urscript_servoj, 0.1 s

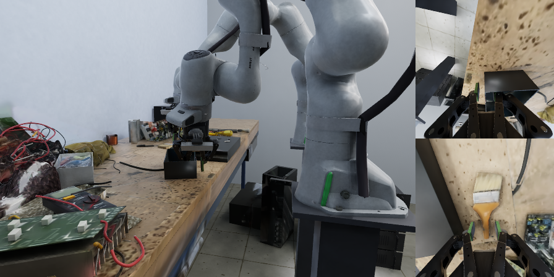R joints 27 34 -18 -117 33 148 -95, 592 -230 20, 3 13 -99, 98 -20 0, 55. L joints 8 11 -31 -157 -75 173 -58, 365 204 28, 11 -26 -96, 93 37 0, 36. Camera 98 987 275, 27 -94 -19, -96 -28 0
servoj([0.4652, 0.5962, -0.3178, -2.0342, 0.5793, 2.5849, -1.6516]) # right
rq_move(96) # right
servoj([0.1438, 0.1852, -0.5419, -2.7359, -1.3081, 3.0178, -1.0200]) # left
rq_move(151) # left

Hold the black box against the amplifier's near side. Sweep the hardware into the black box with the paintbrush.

rq_move(97) # right
servoj([0.1433, 0.1829, -0.5419, -2.7371, -1.3060, 3.0138, -1.0251]) # left
